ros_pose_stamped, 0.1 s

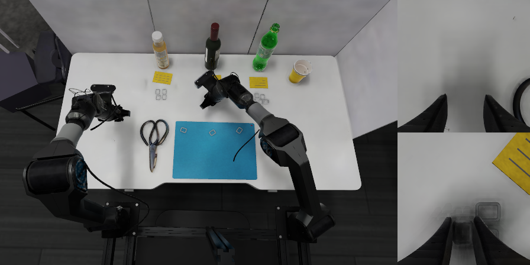R 474 0 19, 24 24 -94, 71 -71 -1, 18. L 358 354 93, 23 -1 -97, -1 -100 1, 33. Camera 40 47 912, 30 -1 -95, 2 -100 1
right_pose: {position: {x: 0.4741, y: 0.0003, z: 0.0195}, orientation: {x: -0.911, y: -0.375, z: -0.158, w: 0.069}}
right_gripper: {position: 0.0182}
left_pose: {position: {x: 0.3577, y: 0.3535, z: 0.0927}, orientation: {x: 0.993, y: -0.003, z: 0.117, w: 0.006}}
left_gripper: {position: 0.0334}

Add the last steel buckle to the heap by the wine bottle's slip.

right_pose: {position: {x: 0.4749, y: 0.0000, z: 0.0165}, orientation: {x: -0.908, y: -0.378, z: -0.163, w: 0.072}}
right_gripper: {position: 0.0332}
left_pose: {position: {x: 0.3578, y: 0.3535, z: 0.0926}, orientation: {x: 0.993, y: -0.003, z: 0.118, w: 0.006}}
left_gripper: {position: 0.0346}
